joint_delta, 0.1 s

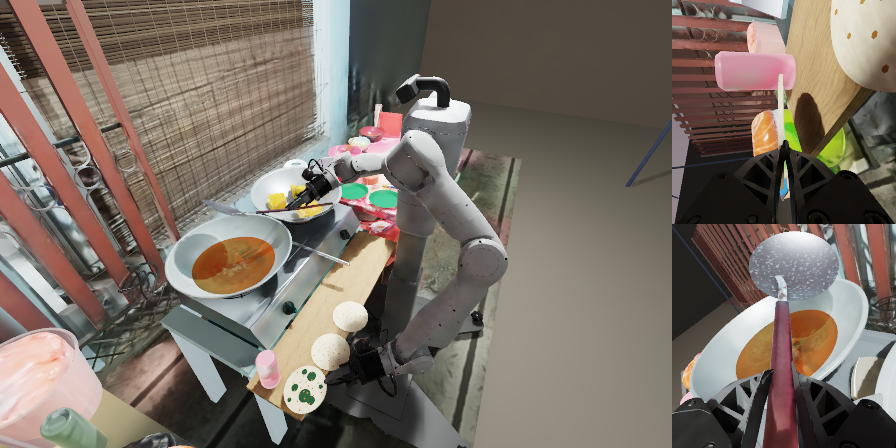R joints 116 68 -150 -112 70 26 -26, 394 189 480, 51 79 -35, 64 -62 -47, 20. L joints 147 -73 -112 -73 43 -8 44, 65 578 257, 77 59 -24, -19 -15 -97, 4. Camera -119 907 1103, 33 -71 -62, -91 -42 0

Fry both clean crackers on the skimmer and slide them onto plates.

R588577468551615559382480 L500500500500500500500496
